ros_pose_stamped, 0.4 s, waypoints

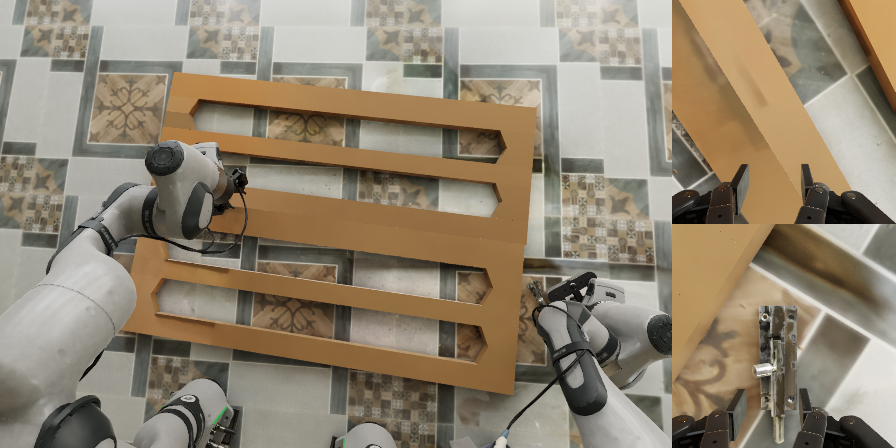R 475 -650 23, 0 1 -100, 64 -77 0, 49. L 584 262 116, 0 1 -100, 90 -44 0, 48. Camera 477 -104 1003, 11 9 -99, 22 -97 -6
right_pose: {position: {x: 0.4755, y: -0.6500, z: 0.0234}, orientation: {x: -0.941, y: -0.339, z: -0.003, w: 0.002}}
right_gripper: {position: 0.0485}
left_pose: {position: {x: 0.5844, y: 0.2619, z: 0.1163}, orientation: {x: -0.849, y: -0.529, z: -0.002, w: 0.003}}
left_gripper: {position: 0.0482}

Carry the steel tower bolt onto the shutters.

right_pose: {position: {x: 0.4768, y: -0.6530, z: 0.0194}, orientation: {x: -0.941, y: -0.338, z: 0.003, w: 0.003}}
right_gripper: {position: 0.0000}
left_pose: {position: {x: 0.5846, y: 0.2618, z: 0.1162}, orientation: {x: -0.848, y: -0.529, z: -0.002, w: 0.002}}
